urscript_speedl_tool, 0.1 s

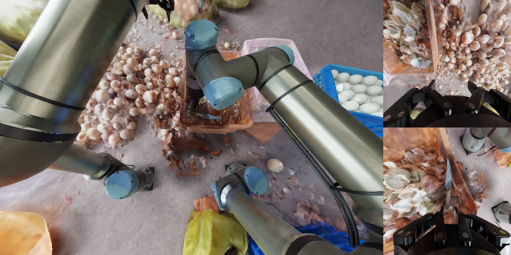R 26 467 274, 0 100 0, -44 0 -90, 30. L -133 273 579, 2 92 40, -100 0 5, 87. Camera 768, 2 94 33, 100 -2 0

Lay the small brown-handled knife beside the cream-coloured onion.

speedl(in_tool([-0.007, -0.007, 0.046, 0.00, 0.00, 0.00]), a=5) # right
rq_move(169) # right
speedl(in_tool([0.000, 0.000, 0.000, 0.00, 0.00, 0.00]), a=5) # left
rq_move(0) # left
